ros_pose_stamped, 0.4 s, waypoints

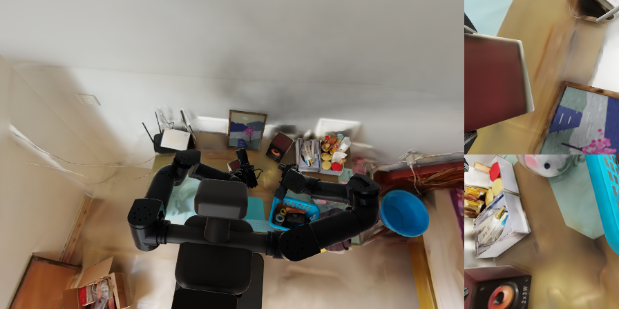R 430 -329 217, 50 -31 -81, 43 90 -8, 106. L 438 -57 143, 50 23 -83, 42 -91 1, 94. Camera -147 -42 1446, 46 3 -89, 10 -99 2
right_pose: {position: {x: 0.4302, y: -0.3288, z: 0.2168}, orientation: {x: 0.201, y: 0.929, z: -0.104, w: 0.292}}
right_gripper: {position: 0.1064}
left_pose: {position: {x: 0.4378, y: -0.0571, z: 0.1433}, orientation: {x: -0.934, y: -0.209, z: -0.283, w: 0.058}}
left_gripper: {position: 0.0938}

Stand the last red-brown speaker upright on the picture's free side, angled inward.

right_pose: {position: {x: 0.4303, y: -0.3287, z: 0.2170}, orientation: {x: 0.201, y: 0.929, z: -0.105, w: 0.292}}
right_gripper: {position: 0.1066}
left_pose: {position: {x: 0.5296, y: 0.0706, z: 0.1430}, orientation: {x: -0.934, y: -0.212, z: -0.282, w: 0.058}}
left_gripper: {position: 0.0716}
